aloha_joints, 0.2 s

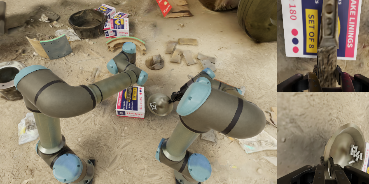R joints 61 -81 119 -99 -64 -50, 426 -253 100, -16 60 -79, -21 76 62, 12. L joints 52 -68 93 -118 -88 -35, 576 33 143, 5 1 -100, 4 100 1, 38. Camera -96 1 991, 56 -3 -83, -1 -100 3
[0.906, -1.193, 1.631, -2.057, -1.538, -0.617, 0.44, 1.068, -1.422, 2.071, -1.733, -1.115, -0.878, 0.13]

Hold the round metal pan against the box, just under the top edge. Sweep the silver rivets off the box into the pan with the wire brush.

[1.059, -1.199, 1.651, -2.060, -1.550, -0.360, 0.00, 1.068, -1.422, 2.071, -1.733, -1.115, -0.878, 0.00]
